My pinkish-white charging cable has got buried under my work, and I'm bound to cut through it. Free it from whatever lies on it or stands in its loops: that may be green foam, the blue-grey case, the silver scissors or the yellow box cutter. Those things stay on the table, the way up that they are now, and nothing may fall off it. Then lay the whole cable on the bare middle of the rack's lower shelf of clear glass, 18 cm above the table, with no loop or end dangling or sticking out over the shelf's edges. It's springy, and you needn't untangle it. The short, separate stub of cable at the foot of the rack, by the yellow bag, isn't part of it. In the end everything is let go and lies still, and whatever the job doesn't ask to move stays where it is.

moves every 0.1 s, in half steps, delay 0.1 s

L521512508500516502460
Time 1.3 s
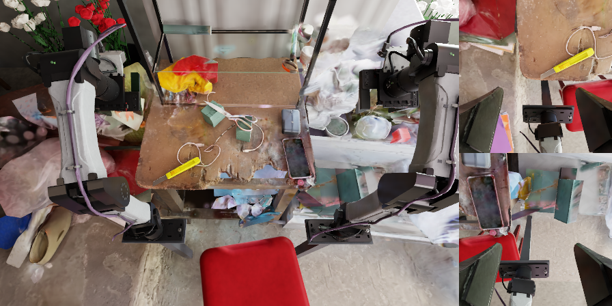C562 R598644356502588547600499499087 L425644358500589546600501499087

L543522517500532504460
L560532526500546504474
L566532529504552506500
L567532531506556504500
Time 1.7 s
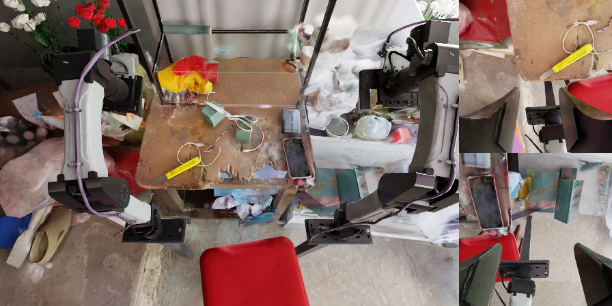C562 R598644356502588547600499499087 L430648360504590544599502485046

L571532533506558504500
L571530535506558502500
L573532535506558502500
L573538535504558502500
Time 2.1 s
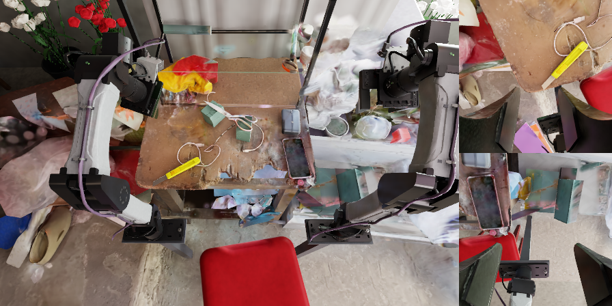C562 R598644356502588547600499499087 L440652363514589543591506460046

L575538532502560502500
L575536534504560502500
L575538532504560502500
L575538530502560502500
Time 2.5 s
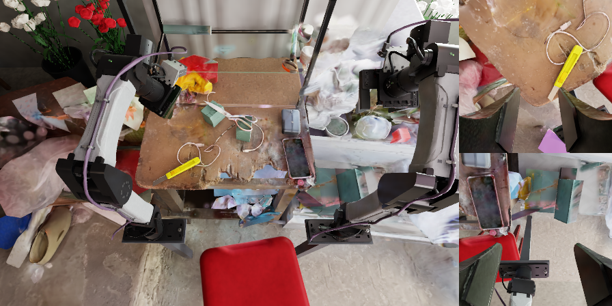C562 R598644356502588547600499499087 L450658368523590538577508436046

L576540528502560502500
L576538528502560500500
L576534528504560500500
L578530528504560500500
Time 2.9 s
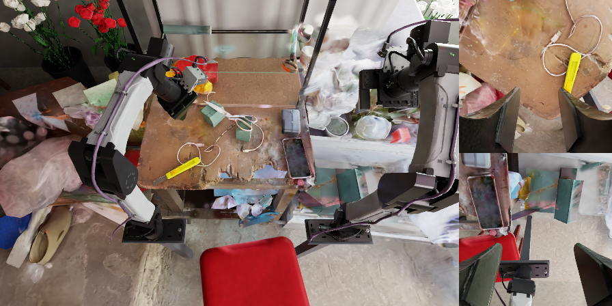C562 R598644356502588547600499499087 L460665372530591530556509418046

L578526530504562500500
L580520530506562498500
L578520528506562498500
L578522524504562498500
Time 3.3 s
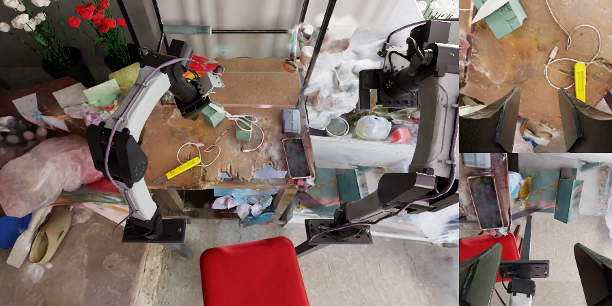C562 R598644356502588547600499499087 L470672377534592521530510405046

L578524522504562498500
L573526517500562500500
L569526509498562500500
L573530507496558500500
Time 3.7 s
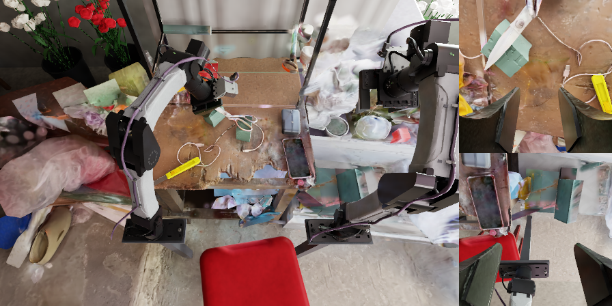C562 R598644356502588547600499499087 L480677384538591514503514401046

L572536501494552502500
L568536495492546503500
L545524487490532501500
L535518483490526501500
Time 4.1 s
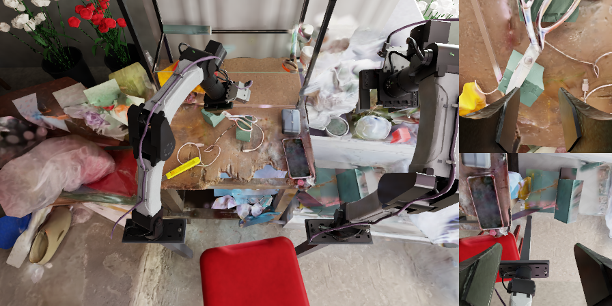C562 R598644356502588547600499499087 L491682389539592507479516404046

L529516484490522501500
L533518485490522499500
L533522481488522501500
L526522478488518501500
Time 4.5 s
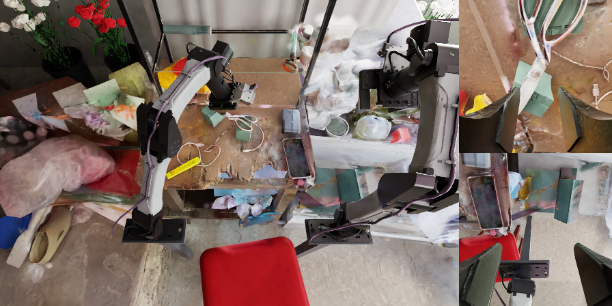C562 R598644356502588547600499499087 L495684390539592505471517406046

L524516478488516501500
L522514476488514501500
L523512480488514499500
L520516476488514501500
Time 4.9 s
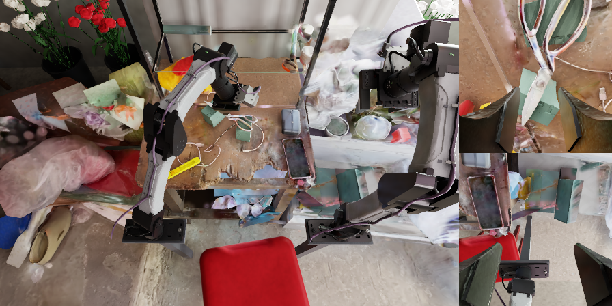C562 R598644356502588547600499499087 L498686391538592503465517408046

L516516475488512501500
L512512473488510501500
L508508473488508499500
L506508475488506499500
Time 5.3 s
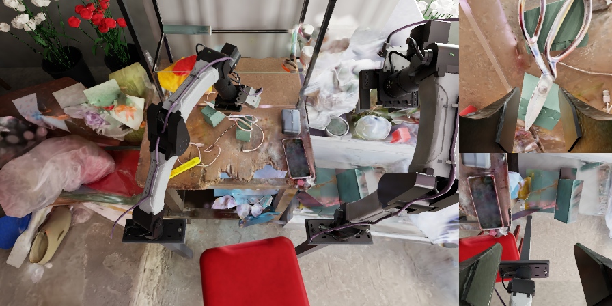C562 R598644356502588547600499499087 L500687392538593501462517409046

L506508475488506499500
L506508475488506499500
L504508478488504501500
L505504484492504501500
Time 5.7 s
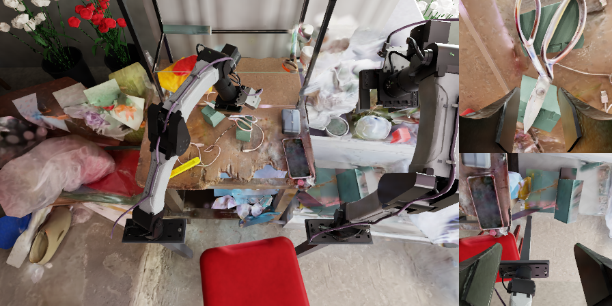C562 R598644356502588547600499499087 L500688390538592498461515409046

L503502490
L500500494
hold
hold
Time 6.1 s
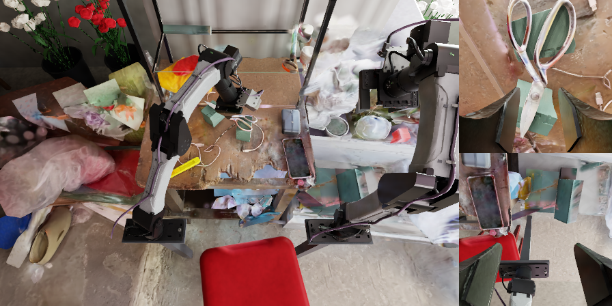C562 R598644356502588547600499499087 L501688388538592495459512409046

hold
L500516504
L502528504
L504538504
L507526508
L509514513508498495500
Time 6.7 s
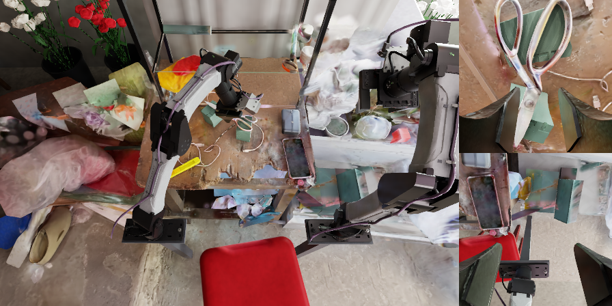C562 R598644356502588547600499499087 L500693387536593491459508409046

L511508515510498495500
L509508511508498495500
L509504511508498495500
L509504511508498495500
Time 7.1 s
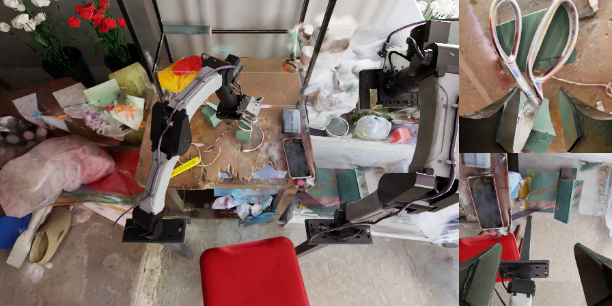C562 R598644356502588547600499499087 L500697388536593492459508409046

L509504509508498495500
L509502507508498495500
L507496508508498495500
L507488510508498495500
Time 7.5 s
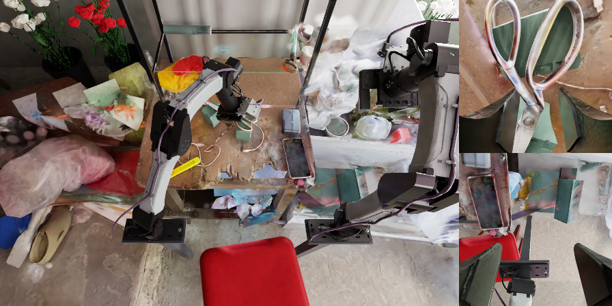C562 R598644356502588547600499499087 L501700388536593491459508409046

L507482510508498495500
L507482508508498495500
L505482508508498495500
L505484508508498495500
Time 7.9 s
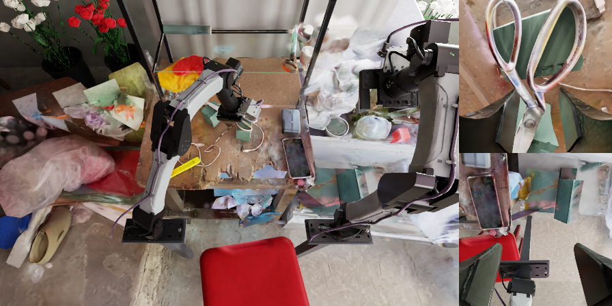C562 R598644356502588547600499499087 L501701388536593492459508409046

L502482504506498498500
L502482502
L502486502
L500494500
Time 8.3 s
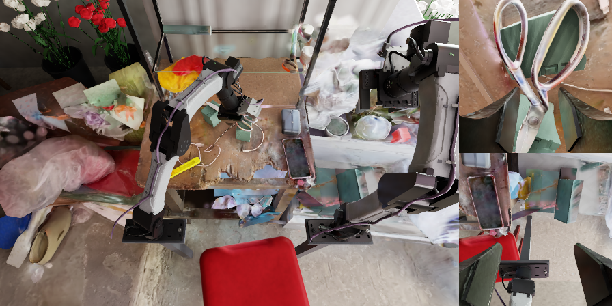C562 R598644356502588547600499499087 L502699389538592495459512409046

hold
L498504500
L498504500
L498504500
L498504500
L498502500
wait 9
L498502500500500500460
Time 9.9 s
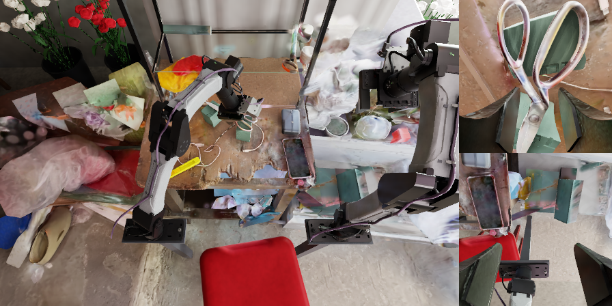C562 R598644356502588547600499499087 L502698389538592495460512409046

L498502500500500500460
L498502500500500500471
L498504496498500500475
L498504496498500500475
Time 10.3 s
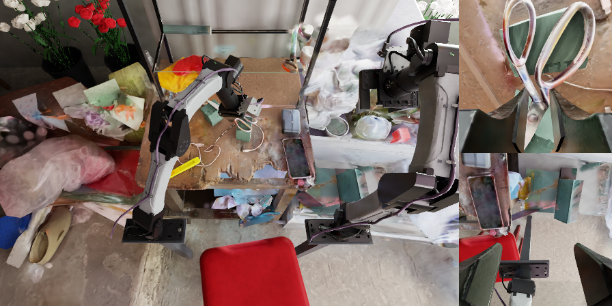C562 R598644356502588547600499499087 L502698389538592496460513409025

L498504496498500500475
L498502496
L498502496
L498504496
L498502498
hold
L498502498
L500502498
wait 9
L487460489
L475420482
L457418485500482500490
L448428502506468496490
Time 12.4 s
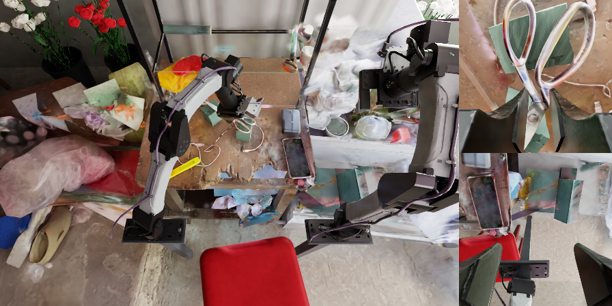C562 R598644356502588547600499499087 L500695386536593492460508409025

L431450511508452495490
L423462522512446495490
L429466537518442495490
L433470547524442496490
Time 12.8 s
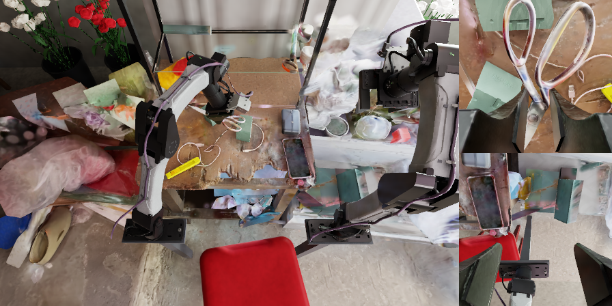C562 R598644356502588547600499499087 L488692382535593494479501402025

L434470551526442496490
L430470551526442498490
L428468554526440498490
L426468554526440498490
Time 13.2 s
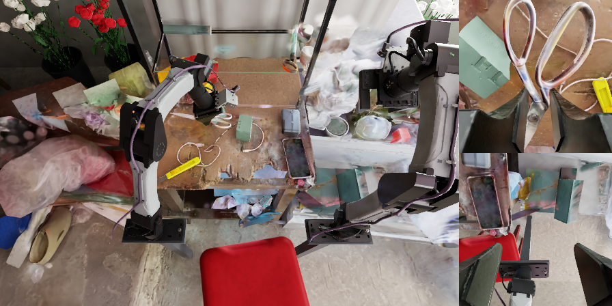C562 R598644356502588547600499499087 L476692383533594503506501400025

L424470554526440498490
L424470552526440500490
L422470552524440500490
L422470552524440502490
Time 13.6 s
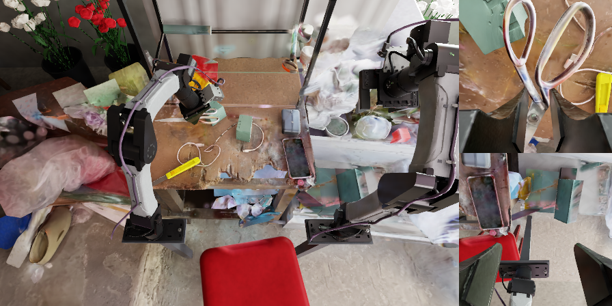C562 R598644356502588547600499499087 L464693385529595512534502406025

L424476552524440502490
L426482550526440504490
L428500552526442504490
L428514556526442504490
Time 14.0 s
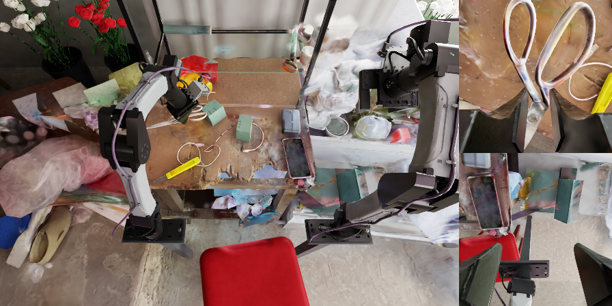C562 R598644356502588547600499499087 L453695386523595519558502419025

L446506556526456504490
L453516562529456506490
L461524563529458506490
L462532559527460506490
